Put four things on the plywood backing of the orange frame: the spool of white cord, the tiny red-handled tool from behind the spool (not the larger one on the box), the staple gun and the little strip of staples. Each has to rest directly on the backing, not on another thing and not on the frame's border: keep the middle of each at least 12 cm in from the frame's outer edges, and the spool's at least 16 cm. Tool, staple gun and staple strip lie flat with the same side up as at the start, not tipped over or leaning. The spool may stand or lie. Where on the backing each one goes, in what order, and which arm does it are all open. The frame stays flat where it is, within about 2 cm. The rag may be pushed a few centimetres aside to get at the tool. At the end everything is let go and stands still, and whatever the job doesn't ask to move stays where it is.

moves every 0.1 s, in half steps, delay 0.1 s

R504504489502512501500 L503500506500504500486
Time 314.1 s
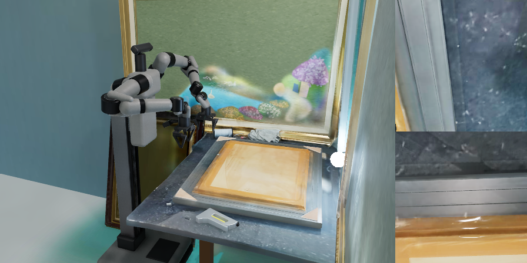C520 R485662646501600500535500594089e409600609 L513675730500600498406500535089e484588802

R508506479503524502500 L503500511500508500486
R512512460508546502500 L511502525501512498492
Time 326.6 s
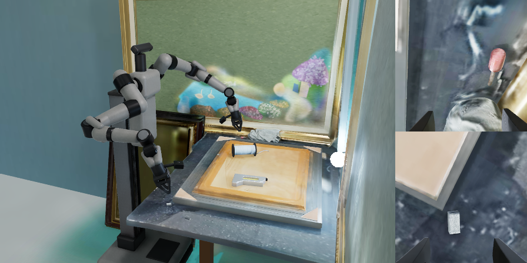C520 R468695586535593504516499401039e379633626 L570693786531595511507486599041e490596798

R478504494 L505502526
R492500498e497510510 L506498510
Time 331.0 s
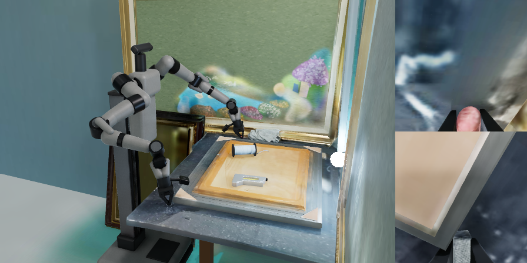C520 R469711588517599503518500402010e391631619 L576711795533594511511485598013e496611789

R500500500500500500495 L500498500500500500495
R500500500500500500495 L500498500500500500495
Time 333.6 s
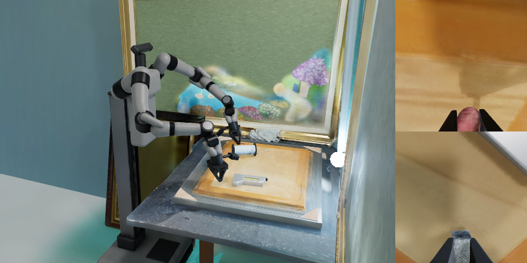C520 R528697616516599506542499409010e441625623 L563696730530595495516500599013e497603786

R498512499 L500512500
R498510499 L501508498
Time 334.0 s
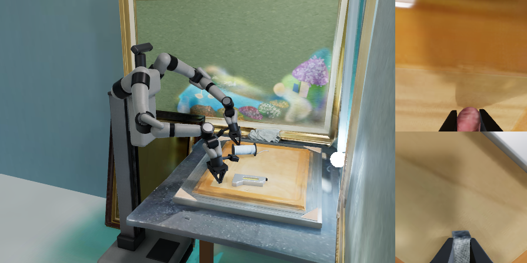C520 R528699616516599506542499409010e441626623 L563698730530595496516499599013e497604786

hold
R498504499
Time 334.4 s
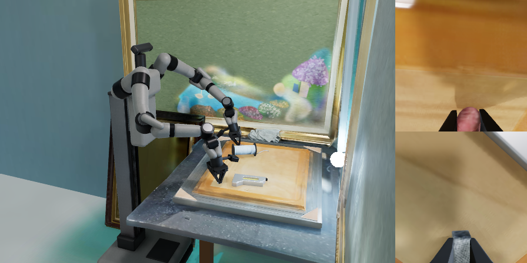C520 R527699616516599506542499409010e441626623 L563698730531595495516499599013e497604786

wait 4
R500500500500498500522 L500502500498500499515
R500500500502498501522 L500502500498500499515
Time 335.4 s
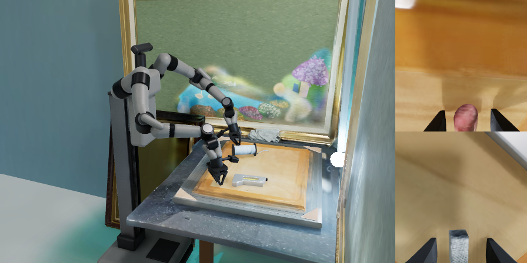C520 R527700615515599506542499409030e441626623 L563698730531595495516500599027e497604786

hold
R497486501 L495486501
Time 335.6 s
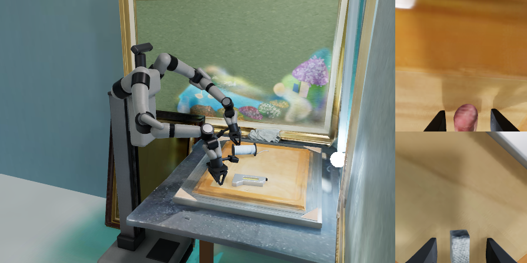C520 R527700616515599507542499409030e441626623 L563698730531595495516500599027e497604786

R496472500 L490474501
R494456494 L489458503
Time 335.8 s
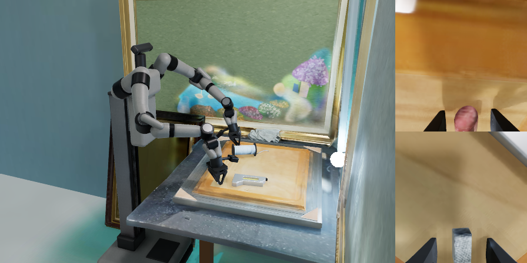C520 R527697616515599507542499409030e441625623 L561697730530595494517501599027e497603787

R491452495 L494448506
R484436495 L486432508
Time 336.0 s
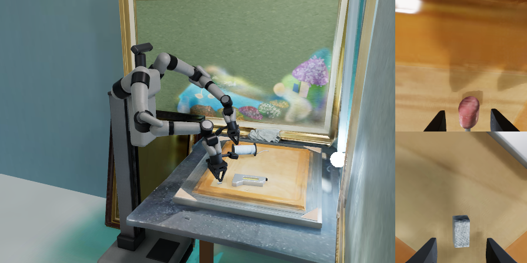C520 R526693615516599506542499409030e440623621 L560693730530595494517501599027e496599789

R479422497 L479420508
R480428495 L483426509
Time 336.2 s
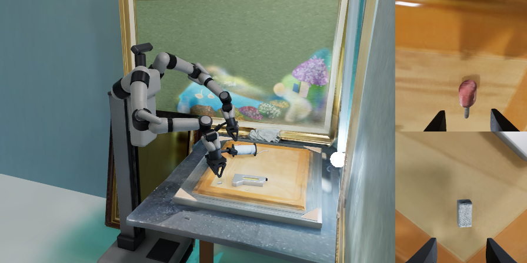C520 R525688616515599507542500409030e438620620 L558688730530595494517501599027e495596790

R480444495 L489440510
R484470500 L490466508
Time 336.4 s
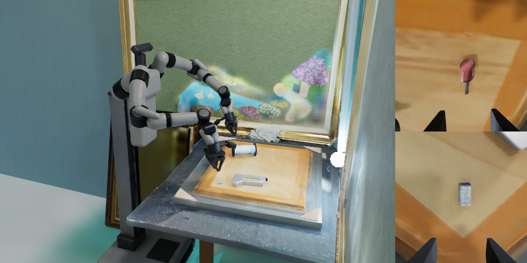C520 R523679615516599506543499410030e436616617 L556680731531595494517501599027e492591793

R489484498 L493482505
R494494499 L498490503
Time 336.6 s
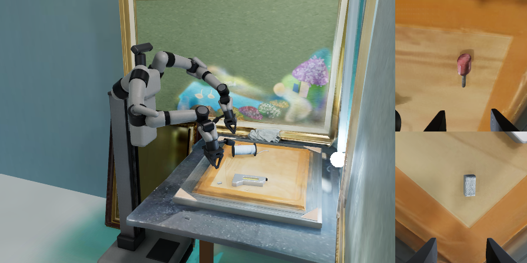C520 R522678616515599506543499410030e435615617 L555678731531595494516501599027e491589794

R497496501 L499494502
hold
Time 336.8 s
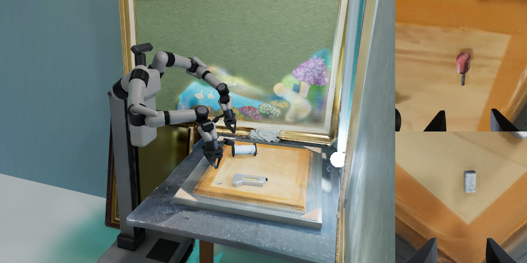C520 R521678615515599506543499410030e435615616 L555678732531595494516501599027e491589794

hold
hold
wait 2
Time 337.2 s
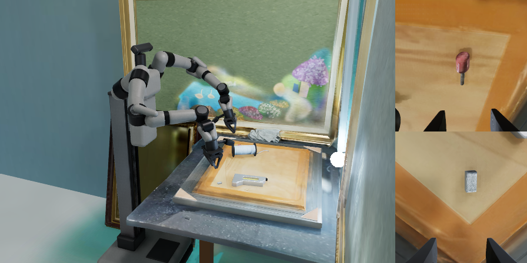C520 R521678616515599506543500410030e435615616 L555677732531595494516500599027e491589794

hold
hold
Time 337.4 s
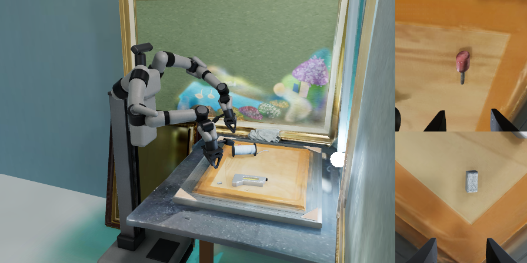C520 R521678616515599507543500409030e435614616 L555677732531595494516500599027e491589794

hold
hold
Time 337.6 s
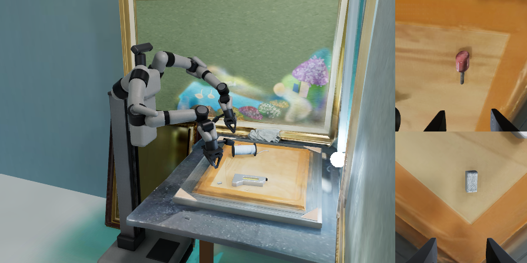C520 R521678616515599507542500409030e435614616 L555677732531595494516500599027e491589794

hold
hold
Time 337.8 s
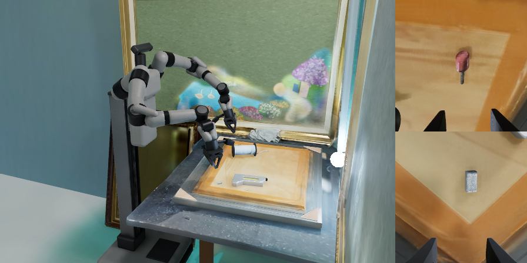C520 R521678616515599507542500409030e435614616 L555677732531595494516500599027e491589794

hold
hold
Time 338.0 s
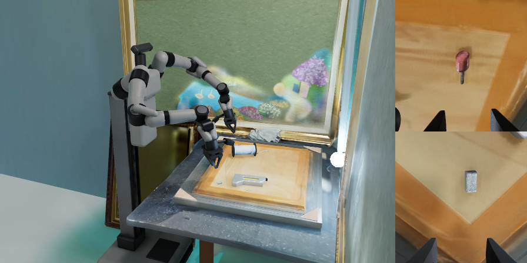C520 R521678616515599507542500409030e435614616 L555677732531595494516500599027e491589794

done
